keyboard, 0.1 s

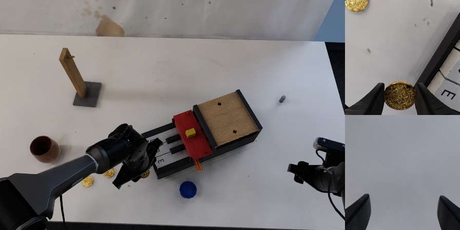R 376 756 201, 11 96 27, 94 -1 -34, 69. L -89 784 231, 3 100 1, 68 -3 74, 33. Camera 875, 0 89 46, 100 0 0

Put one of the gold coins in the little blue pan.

L> d14 r1 s4 e1 x6
